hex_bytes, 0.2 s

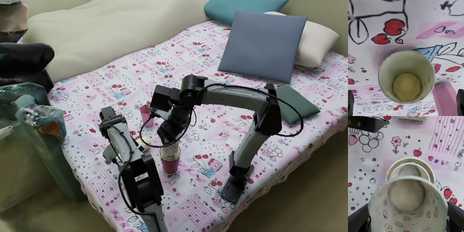R -14 689 585, -25 96 14, 54 2 84, 71. L -177 830 645, 17 90 39, -69 -17 70, 98. Camera 901, 0 71 70, 100 0 0

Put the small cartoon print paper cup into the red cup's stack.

7FA8027FF7EE7E77F94AE800800800800800800000
